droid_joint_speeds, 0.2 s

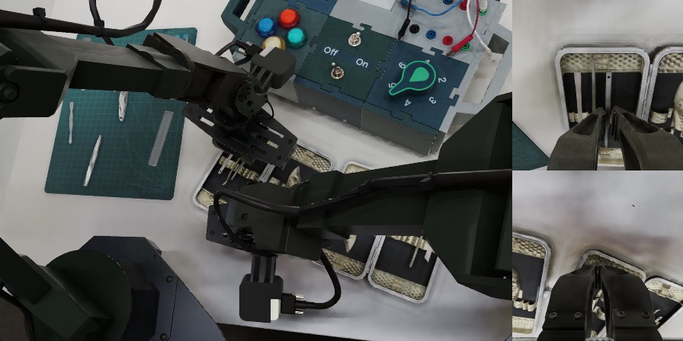R joints 75 32 19 -7 35 -97, 112 106 15, 5 6 -100, 3 100 6, 0. L joints -33 17 45 5 33 -9, 225 153 32, -6 9 -99, -48 -87 -5, 4. Camera -4 -1 712, 28 19 -94, 5 -98 -18

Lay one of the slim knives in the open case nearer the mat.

[-0.01, 0.00, 0.00, 0.00, 0.00, -0.01, 1.00, -0.01, 0.00, -0.01, 0.00, 0.01, -0.01, 0.99]
